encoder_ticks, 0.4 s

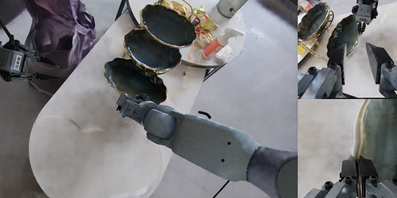R joints -103 -74 54 116 89 -18 7, 525 -85 70, 54 17 -82, 84 -9 54, 4. L joints -83 -4 105 -111 -59 0 55, 429 154 285, 30 -86 -42, -89 -9 -45, 25. Camera 145 65 842, 45 -25 -86, 17 -92 35
879,1204,2663,3370,3060,1848,2126,4,1107,1999,3242,782,1378,2050,2676,25

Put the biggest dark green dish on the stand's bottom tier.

823,1214,2669,3270,3010,1850,2068,0,1107,1999,3242,782,1378,2050,2676,26
